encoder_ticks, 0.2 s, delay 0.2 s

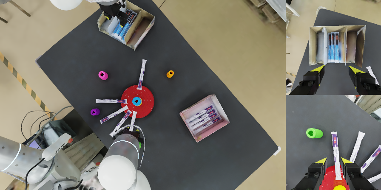R joints 29 -38 -9 132 -64 51 -130, 481 -75 64, 13 8 -99, -53 85 0, 35. L joints -17 -50 33 62 22 19 -21, 745 349 153, 0 0 -100, 33 -94 0, 59. Camera 601 -7 845, 3 4 -100, 77 -64 0
2381,1615,1949,3555,1324,2631,566,35,1851,1479,2424,2758,2294,2266,1805,59

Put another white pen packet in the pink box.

2368,1613,1955,3565,1311,2650,507,35,1851,1479,2424,2758,2294,2266,1805,60
